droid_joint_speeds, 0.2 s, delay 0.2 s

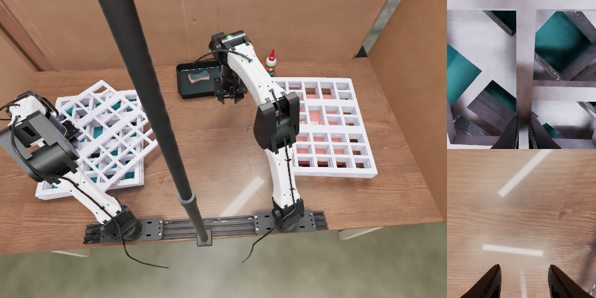R joints 22 124 126 -91 0 20, 391 -91 184, 6 -1 -100, 3 -100 1, 38. L joints 37 111 84 -62 -2 -9, 291 476 88, 2 3 -100, 72 -69 -1, 8. Camera -162 -45 873, 47 -2 -88, -5 -100 -1

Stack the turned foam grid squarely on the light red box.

[0.00, 0.00, 0.00, 0.00, 0.00, 0.00, 0.59, -0.40, -0.18, -0.14, -0.03, 0.00, -0.10, 1.00]
